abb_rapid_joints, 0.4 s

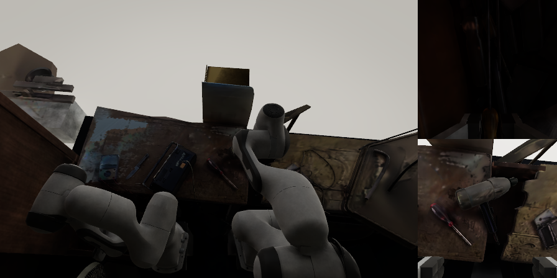R joints -1 -39 0 -160 0 121 45, 326 -206 312, 0 -1 -100, -2 -100 1, 78. L joints 73 52 4 -151 -24 202 69, -14 514 -106, -21 1 -98, 94 -27 -21, 16. Camera -110 12 1247, 45 -1 -89, -1 -100 0
T_ROB_R: MoveAbsJ [-0.8,-38.9,0.1,-159.7,-0.1,120.8,45.0], vmax, fine, tool0;
T_ROB_R: g_MoveTo 78.0;
T_ROB_L: MoveAbsJ [73.2,52.0,4.2,-150.7,-24.1,202.0,69.1], vmax, fine, tool0;
T_ROB_L: g_MoveTo 16.4;

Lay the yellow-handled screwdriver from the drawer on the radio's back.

T_ROB_L: MoveAbsJ [73.7,54.0,5.2,-148.1,-21.3,201.6,67.1], vmax, fine, tool0;
T_ROB_L: g_MoveTo 16.7;
